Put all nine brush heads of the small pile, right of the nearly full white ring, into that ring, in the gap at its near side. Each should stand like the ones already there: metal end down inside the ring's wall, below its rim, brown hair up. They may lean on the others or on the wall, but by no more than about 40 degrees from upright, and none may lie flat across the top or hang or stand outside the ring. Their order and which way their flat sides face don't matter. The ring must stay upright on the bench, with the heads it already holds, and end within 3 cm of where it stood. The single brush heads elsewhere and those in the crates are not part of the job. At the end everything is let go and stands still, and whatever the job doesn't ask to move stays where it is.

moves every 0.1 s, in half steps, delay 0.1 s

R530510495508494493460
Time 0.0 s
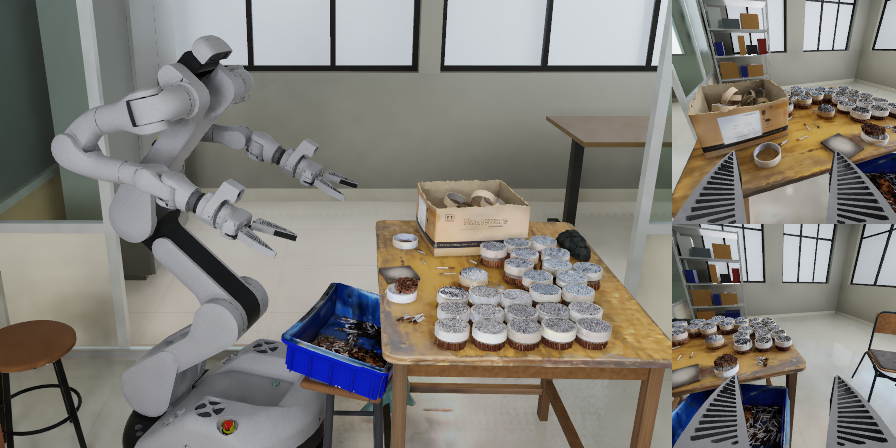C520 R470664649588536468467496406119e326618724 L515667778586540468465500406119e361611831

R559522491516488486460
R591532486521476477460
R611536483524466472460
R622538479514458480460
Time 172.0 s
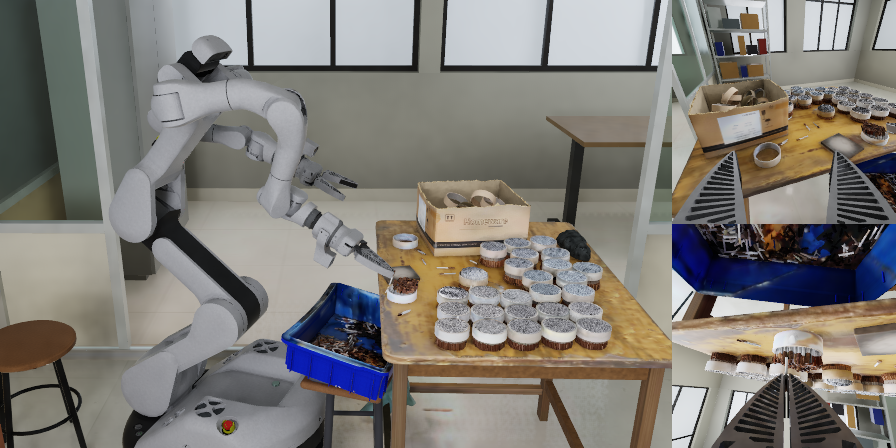C520 R540694680582546467531512594003e469585671 L515667778586540468465500406119e361611831

R503508508490490497497e499522496
R499512496491494499497
R499508498496496500497
hold
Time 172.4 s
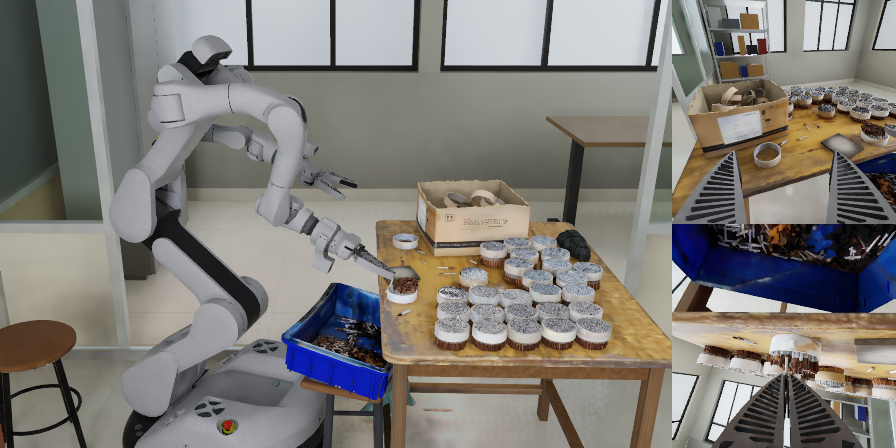C520 R541696681585543470525517595003e469588672 L515667778586540468465500406119e361611831

hold
hold
hold
hold
hold
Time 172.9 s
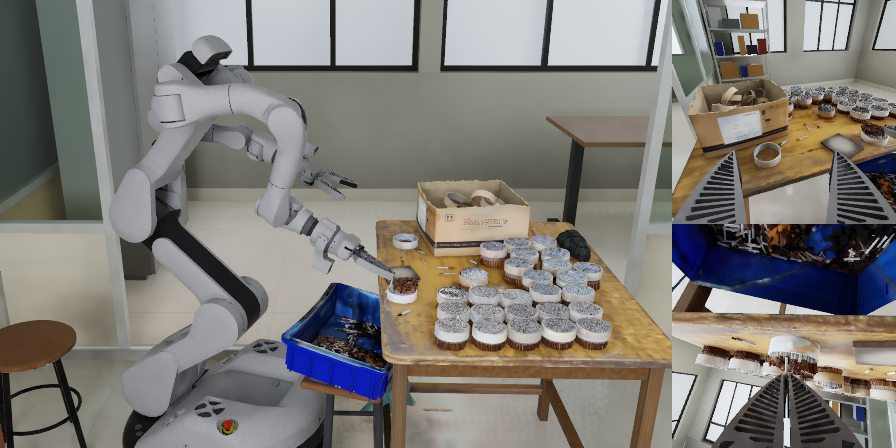C520 R541696681585543470525517595003e469589672 L515667778586540468465500406119e361611831

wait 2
R499506498506506498509
R502512499511512496500
R498520501508508497500
R494526496e491536480
R492524496e488532474
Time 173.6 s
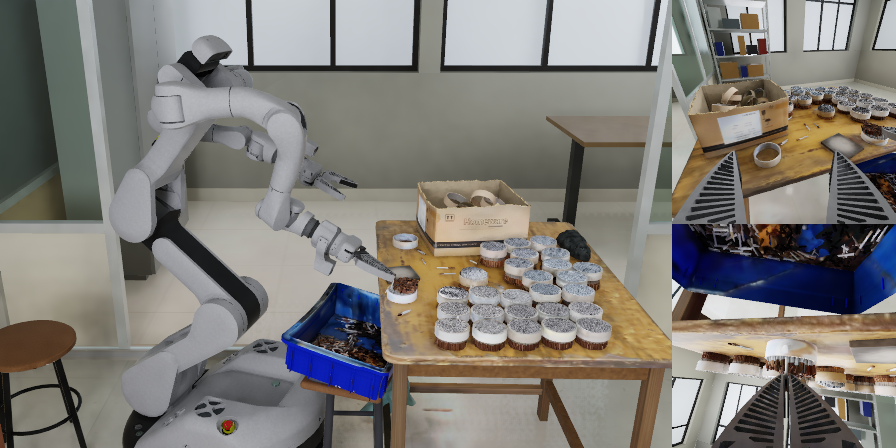C520 R541698682585542469529512595003e469592672 L515667778586540468465500406119e361611831

R491522493
R493514498
R496508501
R498504501500500500514e493512481
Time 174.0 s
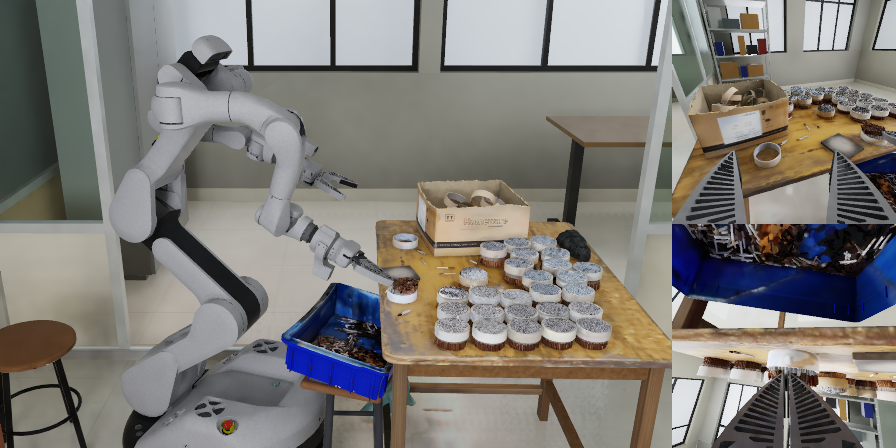C520 R540701681585542468529513595003e467597668 L515667778586540468465500406119e361611831

R500502500500500500506e493510481
R498504494
hold
hold
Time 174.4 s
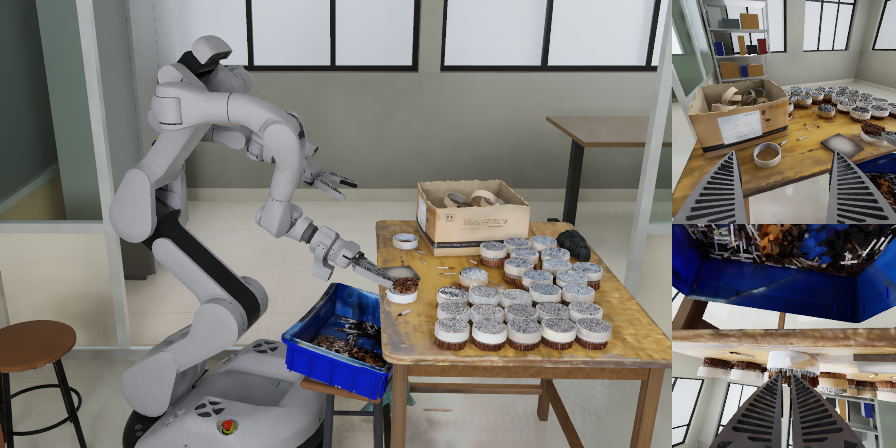C520 R540701681585542468529513595009e467598667 L515667778586540468465500406119e361611831

hold
hold
hold
hold
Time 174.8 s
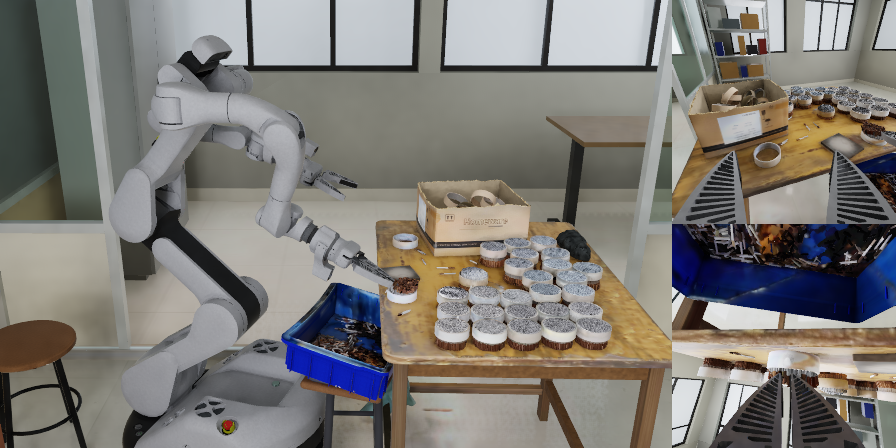C520 R540701681585542468530513595009e467598667 L515667778586540468465500406119e361611831

hold
hold
R496498501
R492496503501500502500
R483488506500500506500
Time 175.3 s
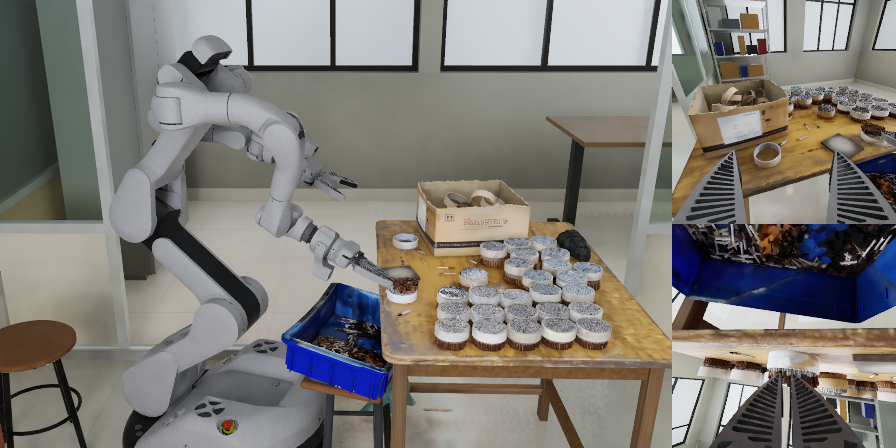C520 R539701681585543468529513595009e466596666 L515667778586540468465500406119e361611831

R479476508502500510500e499466473
R477460502500502517500e495438457
R479448495499502520500
R491448486525528521490
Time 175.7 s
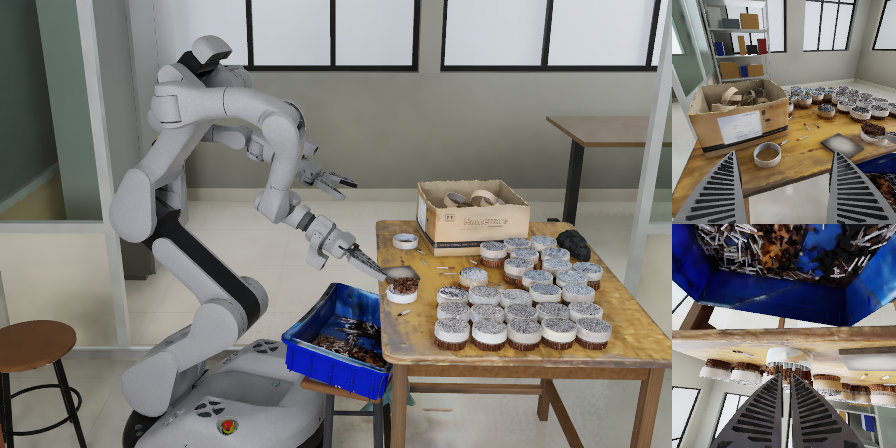C520 R535697684580551469528514595009e465590661 L515667778586540468465500406119e361611831

R501454478550556520490
R511464455560572518500e449482408
R511478438561578520500e450500422
R522486432560582518500
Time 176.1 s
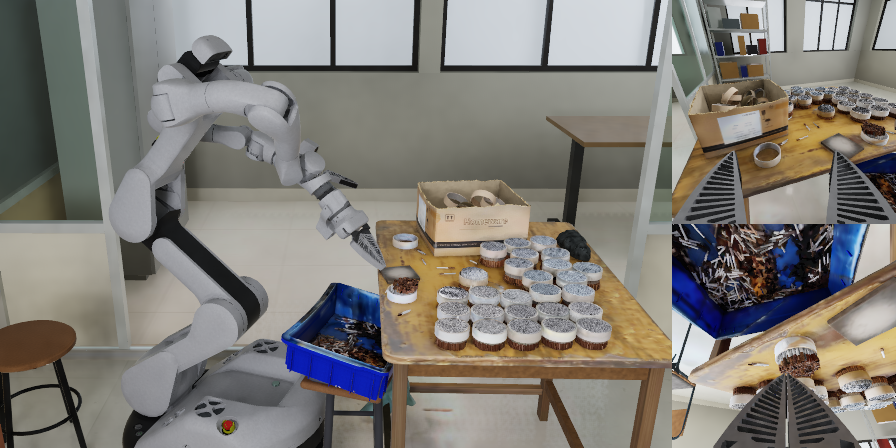C520 R536688680554576464567487573000e458585646 L515667778586540468465500406119e361611831

R522500426560586518500
R514520422559588517500
R510528424557590515500
R510538428555590512500e489548500
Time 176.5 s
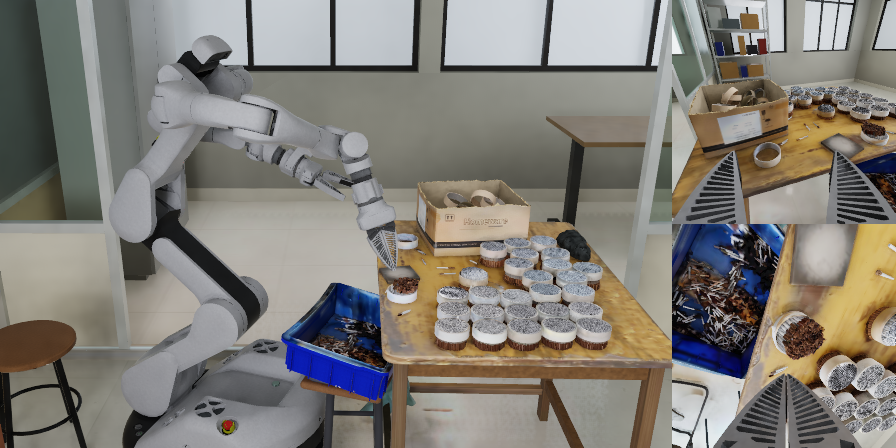C520 R542687668529592475595476521000e452592639 L515667778586540468465500406119e361611831

R510544435553590510500e494548507
R517546441551586505500
R507556450549582501500
R495568463547578500500
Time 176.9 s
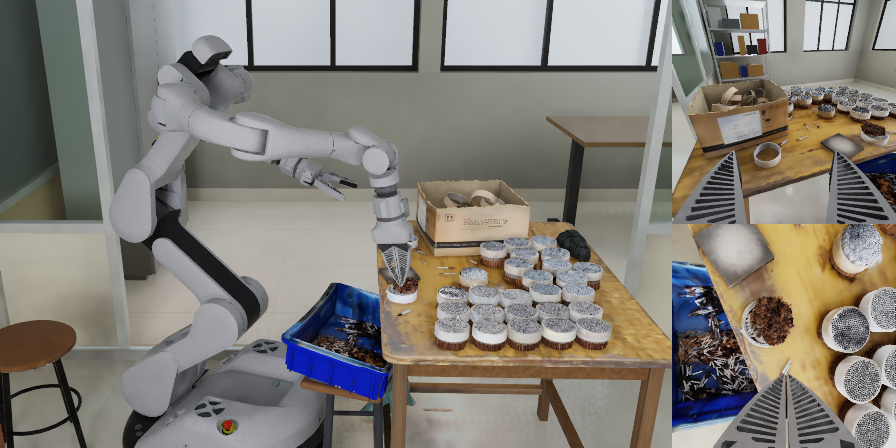C520 R546693656517598500588485456000e450602640 L515667778586540468465500406119e361611831

R490572472544574499500
R485570482528548500500
R480568486513524501500
R488536502507508502500
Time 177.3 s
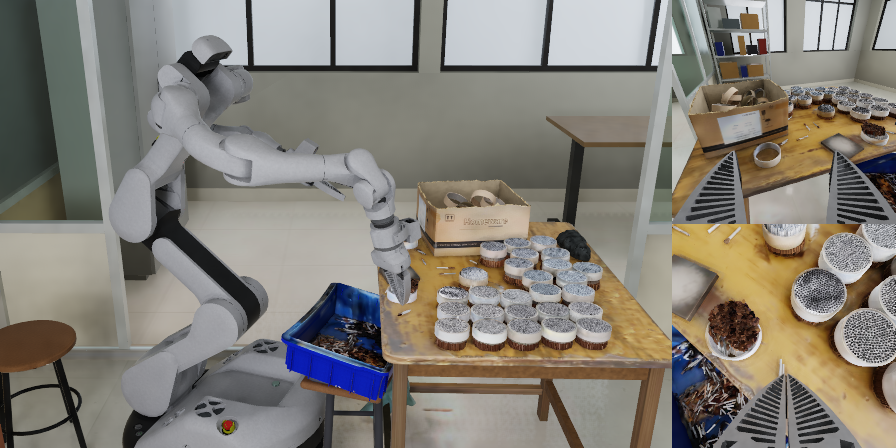C520 R546704651524596517562498422000e446613640 L515667778586540468465500406119e361611831

R492516501
R497502503
R498502505
R498502505
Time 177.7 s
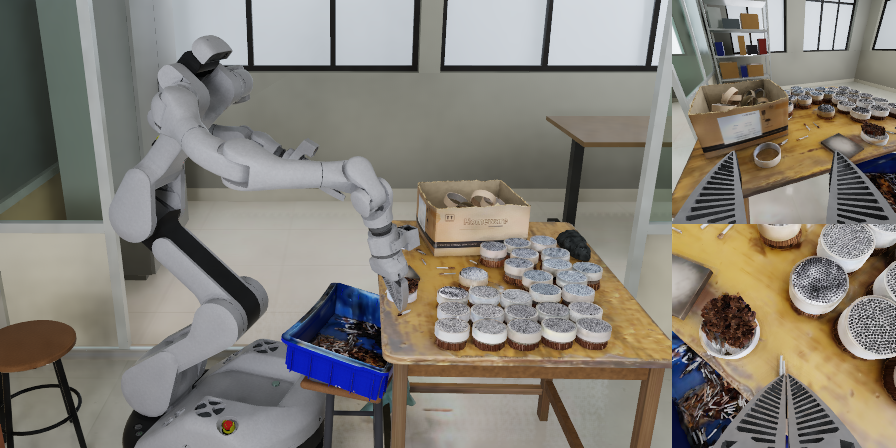C520 R545707651524595518560500420000e444616640 L515667778586540468465500406119e361611831

R498502505
R498502505
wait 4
R503502501
R505506502
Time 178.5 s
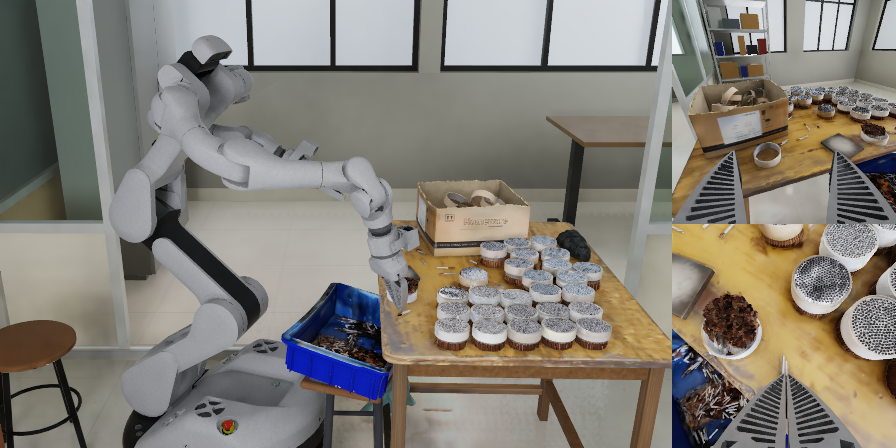C520 R545708651523596518560501420000e445616640 L515667778586540468465500406119e361611831

R504506499
R501506497
R500508496
R499510498
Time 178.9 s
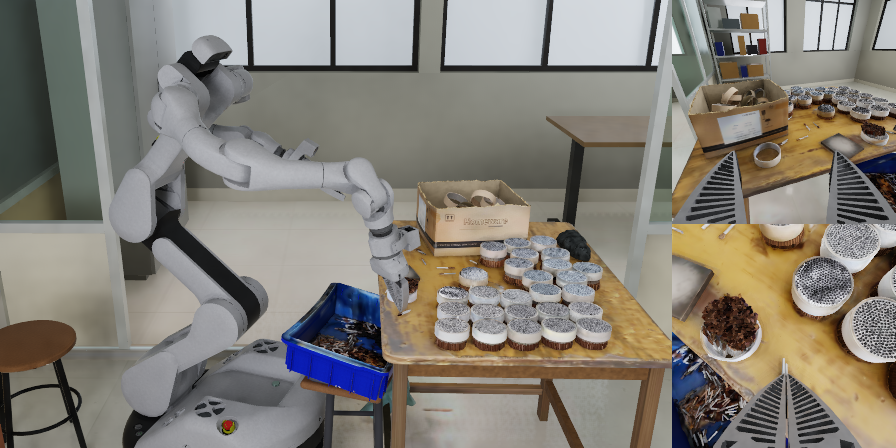C520 R545708652523595519560501420000e445616641 L515667778586540468465500406119e361611831

R499508498
R499508496
R499508496
R499508496
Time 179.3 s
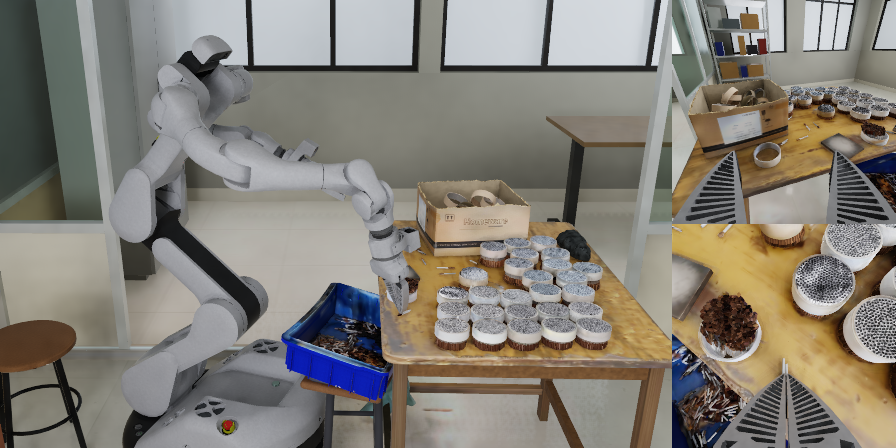C520 R545709652523595519560501420000e445616641 L515667778586540468465500406119e361611831

R499506496
R498504494
R494504489
R488504485
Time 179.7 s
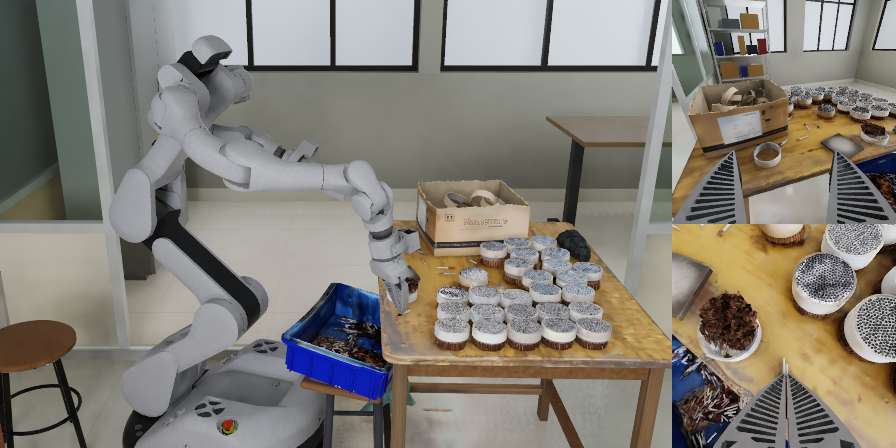C520 R545710652523595519560501420000e445617641 L515667778586540468465500406119e361611831

R486502486
R486502486
R486502486
R486502486
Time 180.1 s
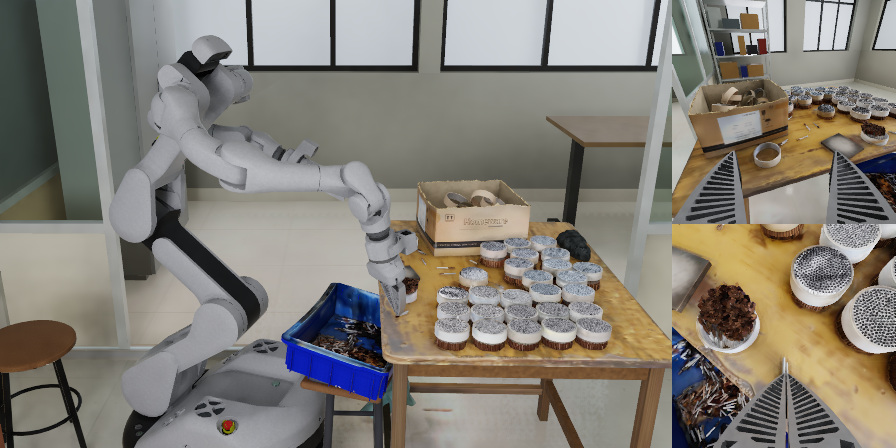C520 R543710649523596518561500421000e443617639 L515667778586540468465500406119e361611831

R490500491
R494498496
R497492499
R497488499
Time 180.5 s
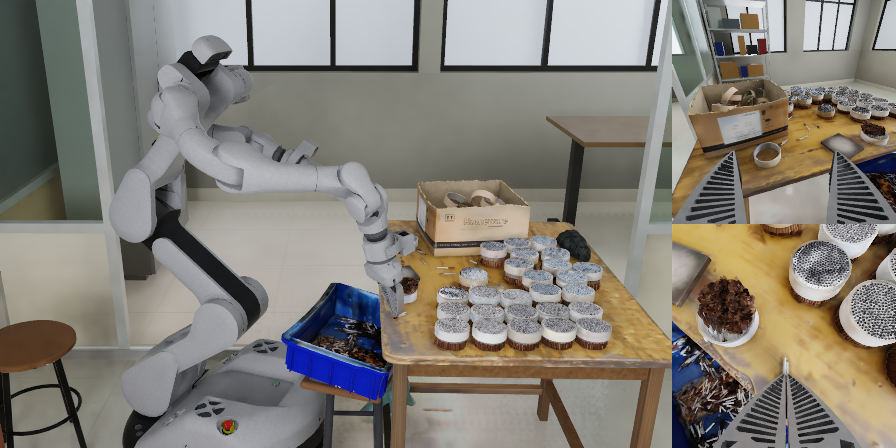C520 R542710648523596518561500421000e442616638 L515667778586540468465500406119e361611831

R492486495494500507515
R486484490490500512515
R488488485488500515512
R489490483488502515500
